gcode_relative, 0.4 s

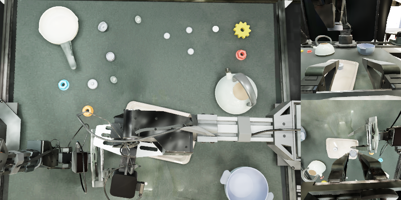R -23 39 177, -20 3 -98, 14 99 0, 25. L -54 40 96, 1 -100 8, -100 -1 0, 51. Camera 7 17 856, 11 -3 -99, 0 -100 3

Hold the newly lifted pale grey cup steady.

T1 G91 G1 X-18.7 Y-0.4 Z-9.2 A0.3 B-0.2 C5.9 S0.0
T2 G91 G1 X0.0 Y0.0 Z0.0 A0.0 B0.0 C0.0 S51.0
